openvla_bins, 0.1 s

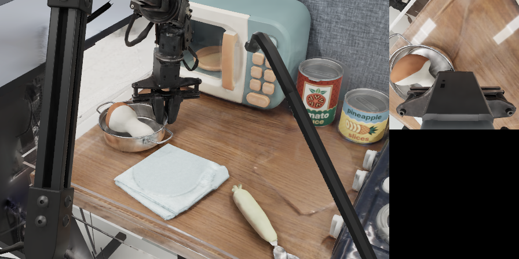R -45 -23 746, -9 82 57, 96 -9 28, 6. Camera 444, 0 -81 -58

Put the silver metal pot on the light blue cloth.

128 128 126 128 128 128 0
